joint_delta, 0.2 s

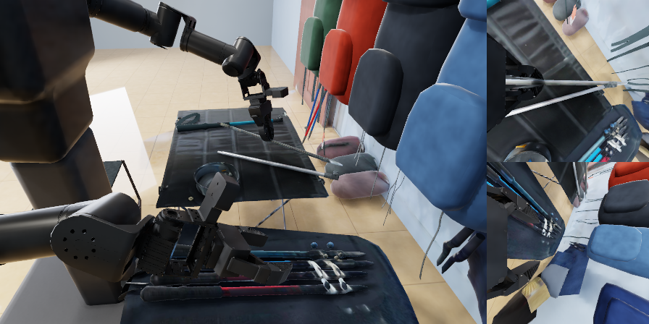R joints 14 -13 -9 -116 9 32 28, 484 -301 165, 85 20 -48, 33 -92 20, 87. L joints -61 42 -75 -60 40 46 -31, 563 327 73, 25 -22 -94, -65 -76 0, 12. Camera 384 -659 627, 7 83 -56, 100 -8 0

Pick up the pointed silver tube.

R516474540510509452449494 L494532501400510541519488
